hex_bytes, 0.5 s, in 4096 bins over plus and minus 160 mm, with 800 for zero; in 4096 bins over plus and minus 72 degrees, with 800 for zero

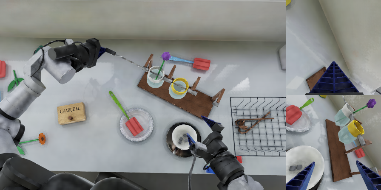R 210 866 113, -44 48 76, 49 -59 65, 97. L -165 846 445, 40 70 59, 33 -71 62, 0. Camera 1002, 0 96 27, 100 0 0

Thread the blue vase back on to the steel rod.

69C6CB459A5C7BB3E60E6800800800800800800FFF
